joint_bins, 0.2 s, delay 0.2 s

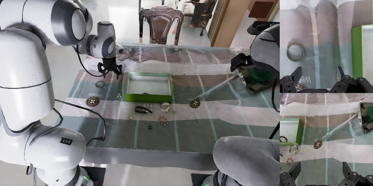R joints -4 -65 -8 -163 -1 126 -10, 344 -358 386, 48 2 -88, 2 -100 -2, 88. L joints -4 22 -3 -119 5 143 -8, 593 232 93, 4 2 -100, -7 -100 -2, 79. Camera -214 24 800, 70 2 -72, 6 -100 2

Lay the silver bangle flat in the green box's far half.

128 128 128 128 128 128 128 255 133 133 130 132 127 128 132 229
